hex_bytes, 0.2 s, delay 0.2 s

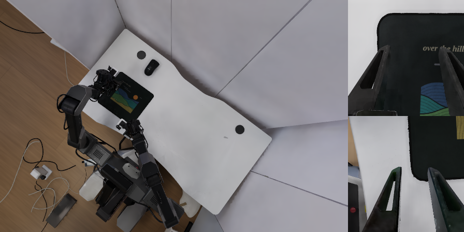R -273 1306 74, -47 78 40, 64 0 76, 26. L -340 1309 363, 36 79 49, 80 0 -59, 46. Camera 1369, 0 99 10, 100 0 0

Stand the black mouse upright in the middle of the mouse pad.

71A8306D679C7F6863B799FB9329217F98148043BB
